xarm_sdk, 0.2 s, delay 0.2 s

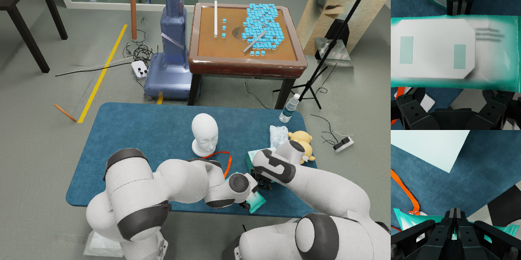R 279 -236 127, -17 31 -93, -74 -66 -8, 1. L 211 -155 114, 14 -15 -98, -73 -68 -1, 85. Camera -129 28 1169, 56 4 -83, 8 -100 1
right.set_servo_cartesian([279.1, -235.8, 126.9, -174.9, 20.3, -46.6])
right.set_gripper_position(13)
left.set_servo_cartesian([211.1, -154.7, 113.6, -179.7, -11.8, -46.9])
left.set_gripper_position(850)

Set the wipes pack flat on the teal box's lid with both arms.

right.set_servo_cartesian([289.0, -244.8, 153.7, -175.5, 21.0, -49.7])
right.set_gripper_position(3)
left.set_servo_cartesian([239.8, -171.6, 144.2, -179.9, -12.9, -49.9])
left.set_gripper_position(847)
